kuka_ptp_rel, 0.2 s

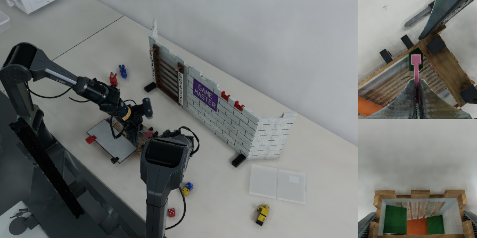R joints 31 116 -53 79 39 52, 261 3 31, -3 68 -73, -100 -4 0, 84. L joints -47 99 -52 7 28 -19, 261 55 62, 30 -19 -94, -53 -85 0, 3. Camera -108 -512 1010, 43 43 -79, 70 -71 -1

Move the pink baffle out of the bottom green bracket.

R: GRIP(43.2)
L: PTP_REL {A1 -0.01, A2 0.56, A3 0.40, A4 0.22, A5 -0.99, A6 -0.27}
L: GRIP(0.0)
